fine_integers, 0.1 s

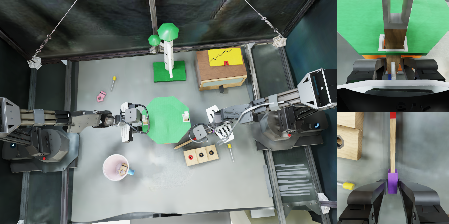R 16 -226 24, 1 0 -100, 94 34 1, 16. L 45 67 96, -3 -80 -60, -100 2 3, 20. Camera -184 -12 1019, 28 -1 -96, -9 -100 -1
1587,-22593,2355,17972,25633,79,1554,4465,6665,9618,16522,-16657,7921,1972

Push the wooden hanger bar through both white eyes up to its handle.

1891,-23769,4829,18208,25570,330,0,4504,6747,9351,16604,-16603,7833,0
